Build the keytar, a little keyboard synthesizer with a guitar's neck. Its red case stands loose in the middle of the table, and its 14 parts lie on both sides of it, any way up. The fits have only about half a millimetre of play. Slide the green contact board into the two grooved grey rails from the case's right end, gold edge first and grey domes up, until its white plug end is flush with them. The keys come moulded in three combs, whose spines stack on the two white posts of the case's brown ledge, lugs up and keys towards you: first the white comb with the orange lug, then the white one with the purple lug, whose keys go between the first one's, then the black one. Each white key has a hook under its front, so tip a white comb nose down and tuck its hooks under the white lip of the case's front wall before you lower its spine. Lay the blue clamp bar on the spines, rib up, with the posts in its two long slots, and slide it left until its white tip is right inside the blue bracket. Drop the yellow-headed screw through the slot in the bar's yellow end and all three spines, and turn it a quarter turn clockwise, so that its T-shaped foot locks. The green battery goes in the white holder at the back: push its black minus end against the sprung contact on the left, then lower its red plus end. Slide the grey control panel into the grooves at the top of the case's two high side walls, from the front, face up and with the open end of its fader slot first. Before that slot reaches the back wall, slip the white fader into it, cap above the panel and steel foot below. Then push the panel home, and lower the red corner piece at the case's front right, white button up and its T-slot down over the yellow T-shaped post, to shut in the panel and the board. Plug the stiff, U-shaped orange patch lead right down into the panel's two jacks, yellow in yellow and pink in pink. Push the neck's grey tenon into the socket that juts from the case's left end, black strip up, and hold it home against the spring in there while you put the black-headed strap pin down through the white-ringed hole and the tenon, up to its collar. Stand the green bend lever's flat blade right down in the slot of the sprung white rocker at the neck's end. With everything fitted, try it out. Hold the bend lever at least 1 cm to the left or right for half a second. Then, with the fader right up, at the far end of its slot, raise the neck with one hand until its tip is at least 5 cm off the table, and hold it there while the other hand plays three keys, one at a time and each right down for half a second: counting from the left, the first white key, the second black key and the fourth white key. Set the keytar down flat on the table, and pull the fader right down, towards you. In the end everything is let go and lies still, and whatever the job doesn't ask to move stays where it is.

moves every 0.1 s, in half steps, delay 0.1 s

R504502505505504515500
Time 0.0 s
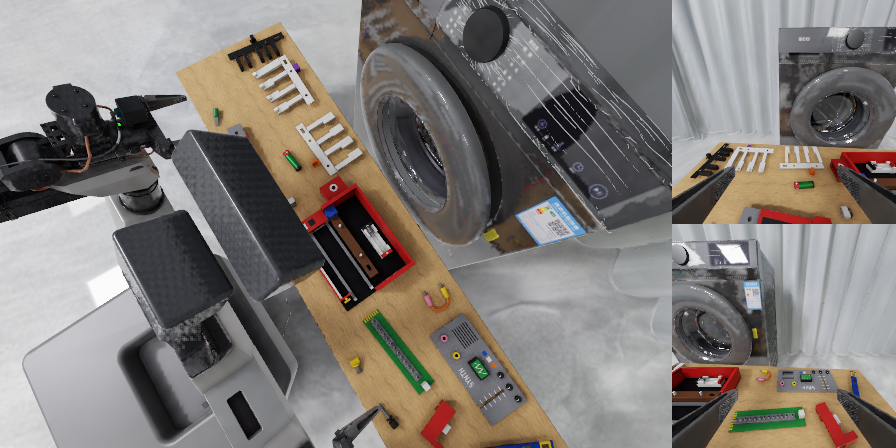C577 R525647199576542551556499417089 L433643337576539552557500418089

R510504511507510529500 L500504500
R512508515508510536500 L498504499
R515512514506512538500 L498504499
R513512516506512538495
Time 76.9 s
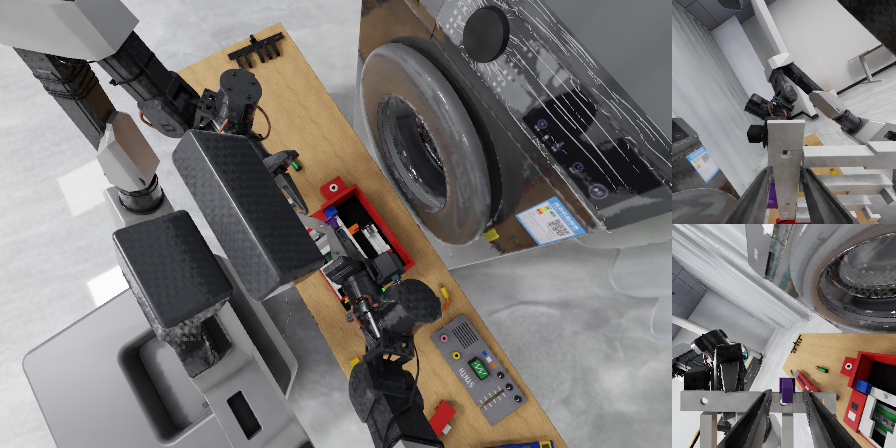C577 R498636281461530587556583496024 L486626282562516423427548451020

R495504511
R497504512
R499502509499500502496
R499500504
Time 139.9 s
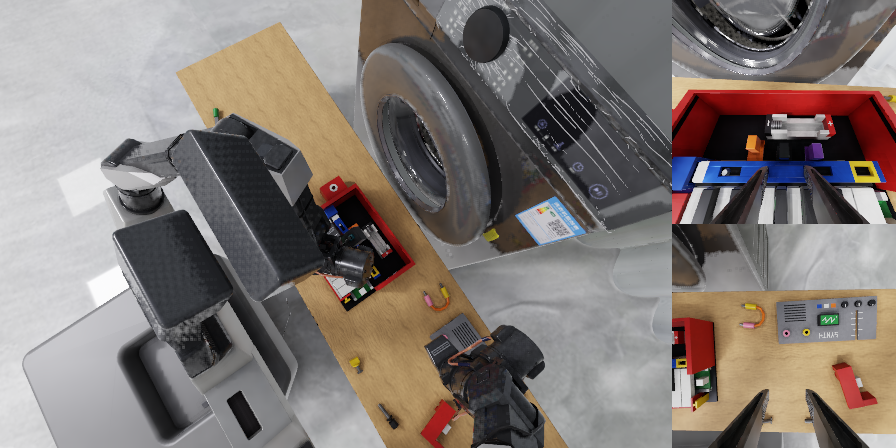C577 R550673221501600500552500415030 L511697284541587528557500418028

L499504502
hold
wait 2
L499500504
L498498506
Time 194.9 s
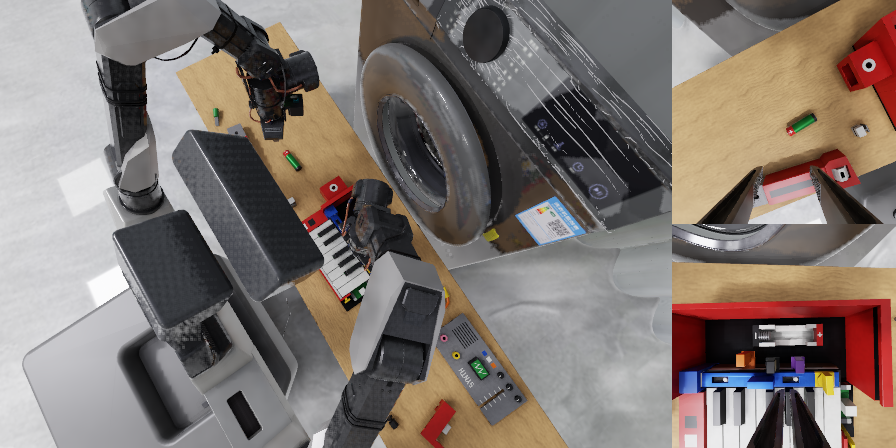C577 R513692280500600500556500417000 L463679349492600504507505400037

L513520487502536508500
L516520487500538507500
L516520487500538507500
L516520487501536506500
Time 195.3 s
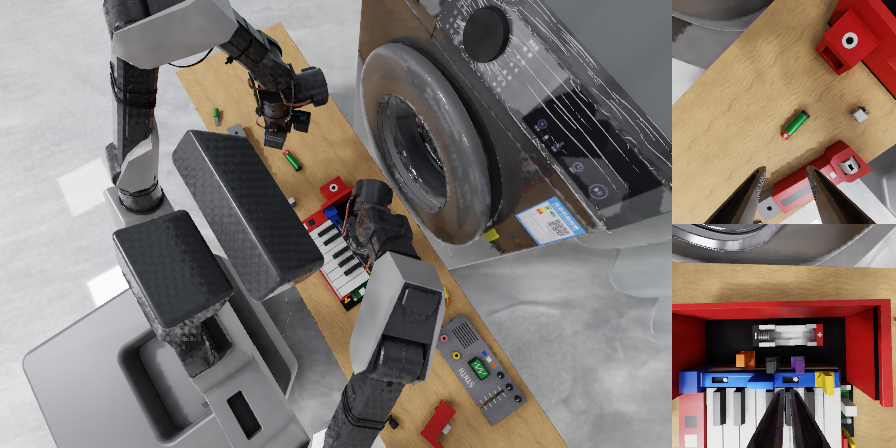C577 R513692280500600500556500417000 L465683347488599508480505402033

L514520485501536506500
L514518485502538508500
L514520485502538508500
L514520485500538507500
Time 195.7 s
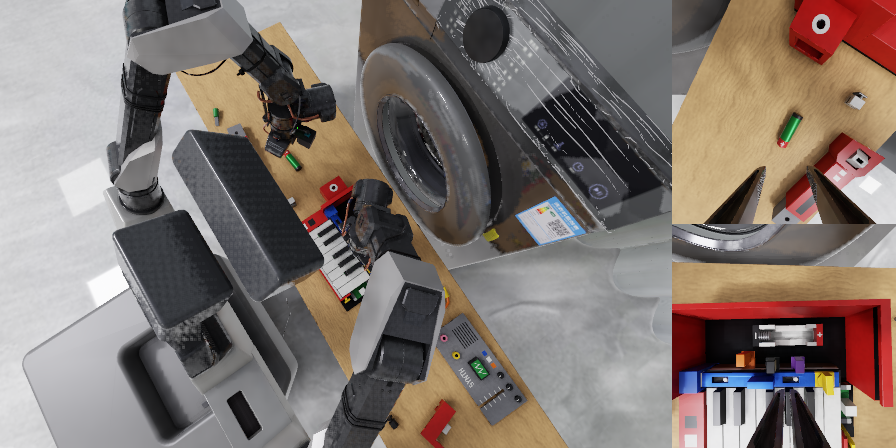C577 R513692280500600500556500417000 L468686345485598513455505411033

L513520487500538507500
L514520485501536506500
L514520485503536507500
L509522489501526506500
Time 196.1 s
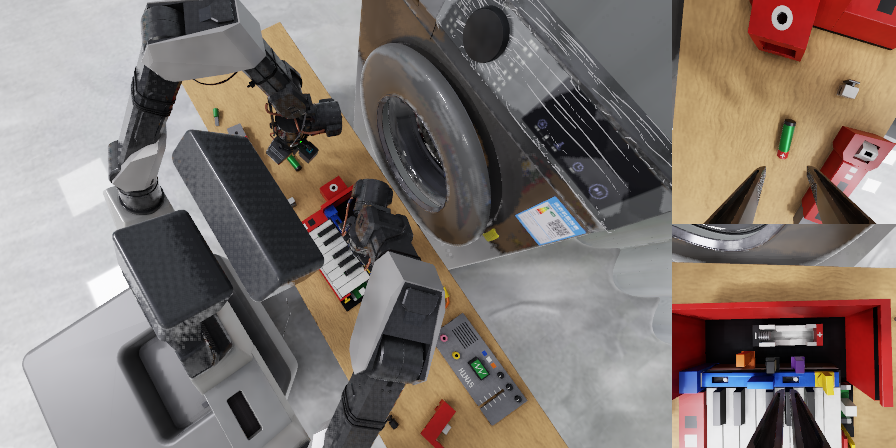C577 R513692280500600500556500417000 L470689343485597517432502426033

L504522493501516503500
L503518499501510503500
L499516497501510503500
L501518498501510503500
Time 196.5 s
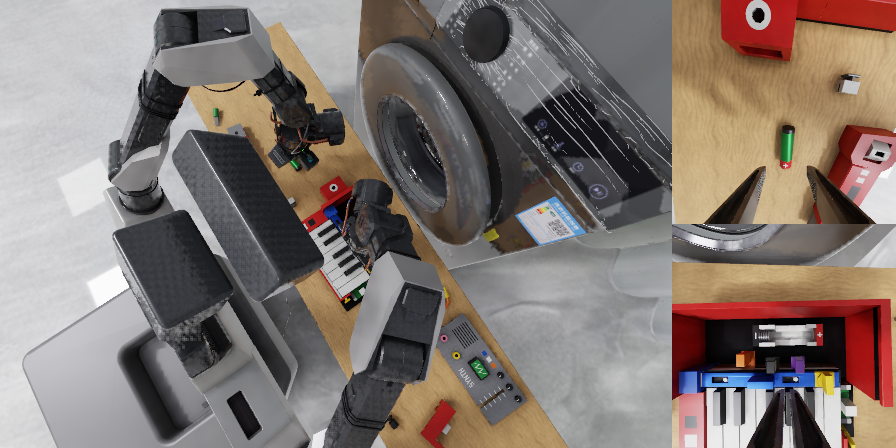C577 R513692280500600500556500417000 L472693342485597520424501434033

L499518497501510503500
L499514497499506502500
L499508497
L500502500
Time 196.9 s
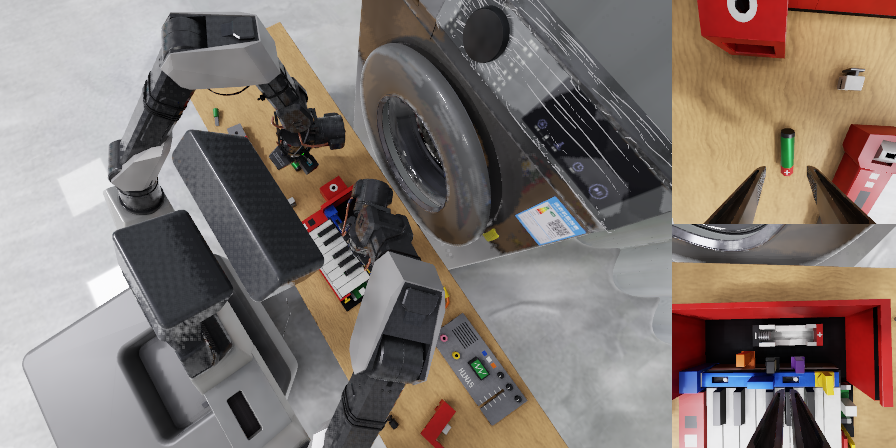C577 R513692280500600500556500417000 L472695342485597521421501438033

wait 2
L493518503
L488532507
L484536506
L486530507
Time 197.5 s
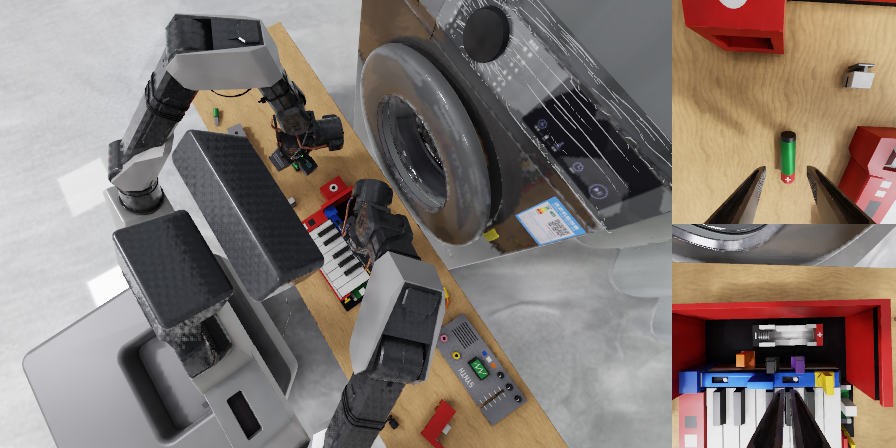C577 R513692280500600500556500417000 L471699342486597521421501439033

L490522505
L492518505
L495518504
L495518504
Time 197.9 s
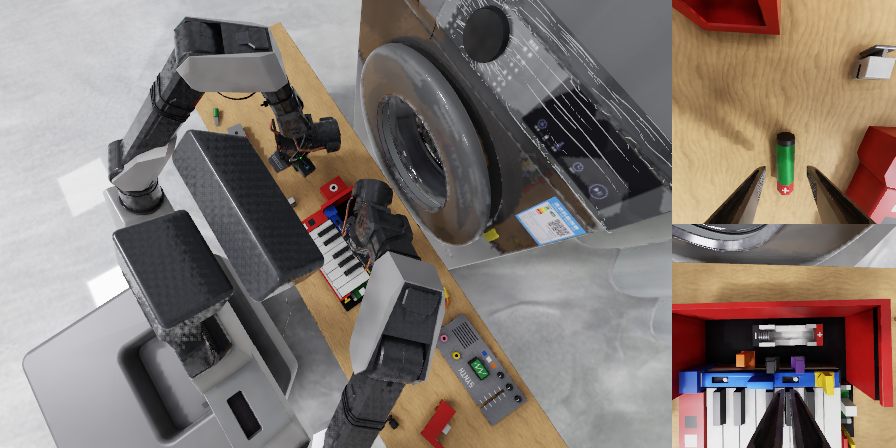C577 R513692280500600500556500417000 L470703343485597521421501439033

L495514504
L495512504
L495510504
L496508502500500500495
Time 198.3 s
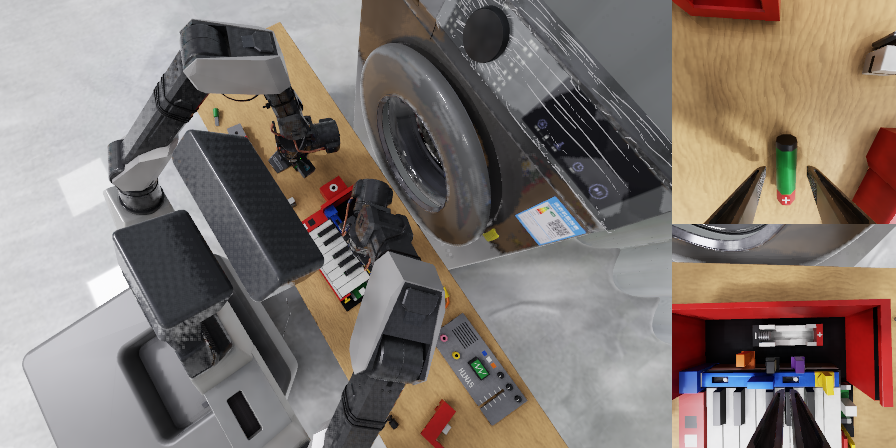C577 R513692280500600500556500417000 L469705344485597521421501439033

L497504501500500500495
hold
hold
hold
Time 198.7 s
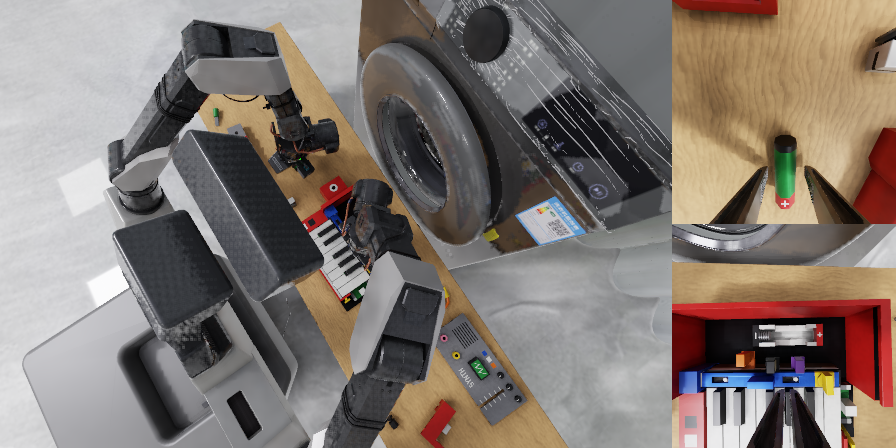C577 R513692280500600500556500417000 L469706344485597521421501439029

hold
L499500502500500500477
L499500502500500500477
L500500500500500500489
L500500500500500500491
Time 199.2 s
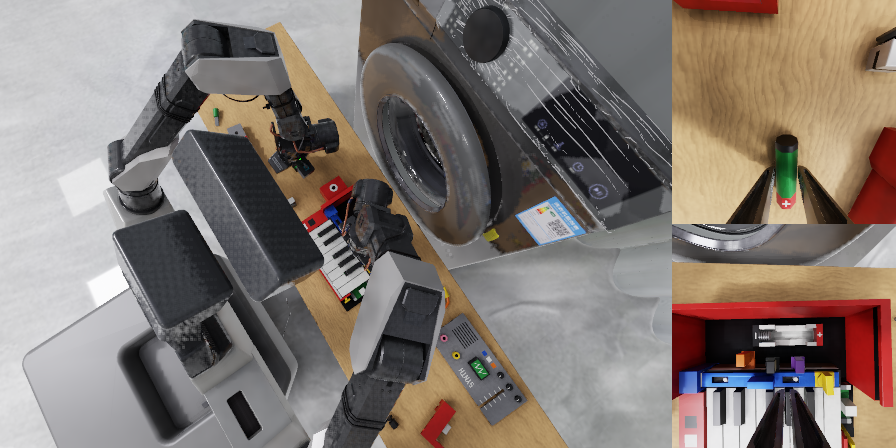C577 R513692280500600500556500417000 L469706344485597521421501439016

L500500500500500500491
L500500500500500500491
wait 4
R511488483 L500470500
R519474467 L500440500
R528462461 L504420501
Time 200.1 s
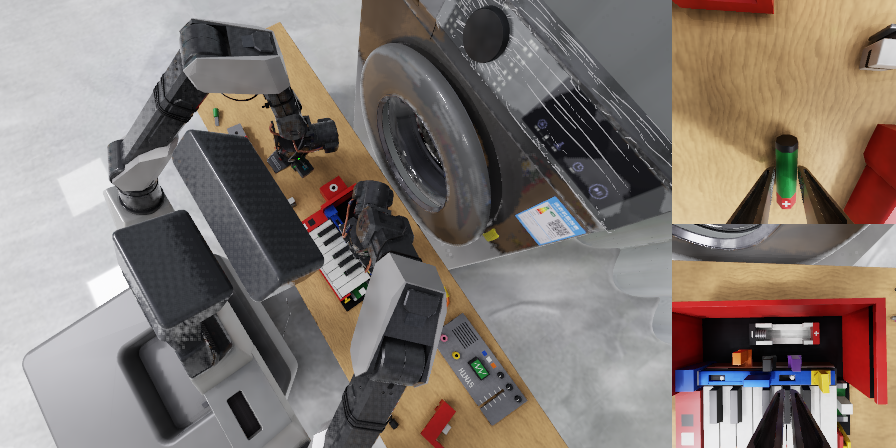C577 R514691277500600499556499417000 L468704344484597520421499439016

R520468477 L511442502
R524478468504502501500 L515454495502492494490
R530484450 L515456491499484494490
R539484440 L521450490498486492490
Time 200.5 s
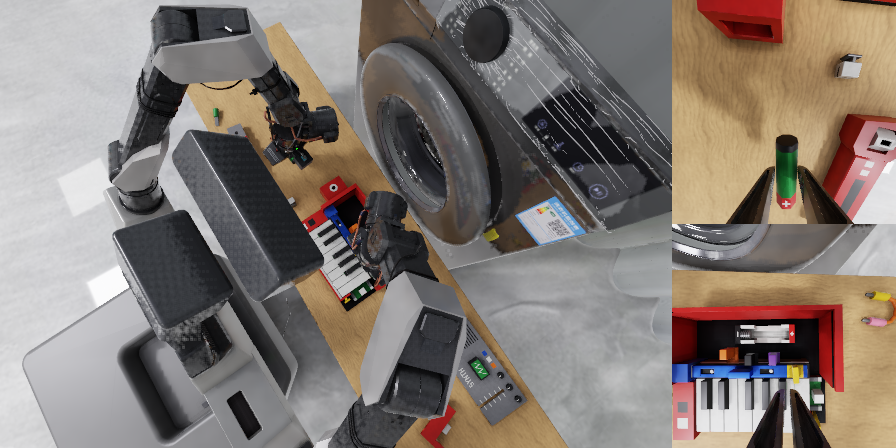C577 R518686270500600500556500417000 L468693344484597520424501435016

R543478442503504499500 L528464490500482488490
R542478439 L528480487500478488490
R539480440 L526490486499478490490
R538480441501504498500 L524494485498478492490
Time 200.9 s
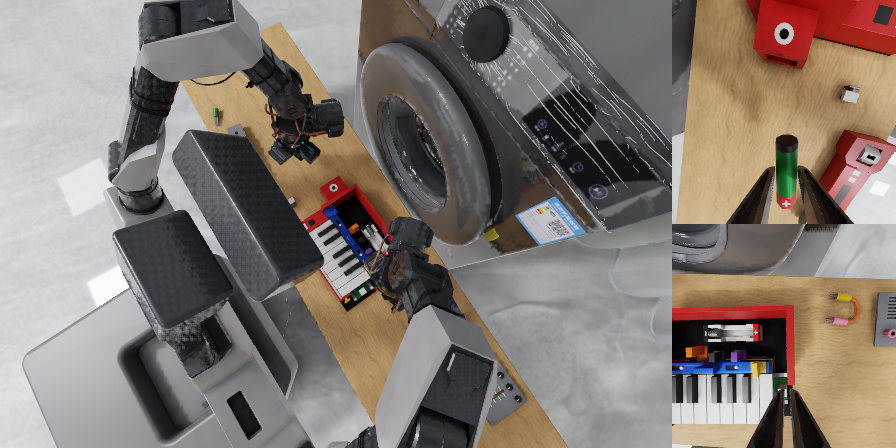C577 R527683257500600500556500417000 L473687342489598517437506423016

R539480440 L524496485497478491490
R537480443502504501500 L523496484497480491490
R540480442 L523496484498478492490
R542480439 L525496483498476492490
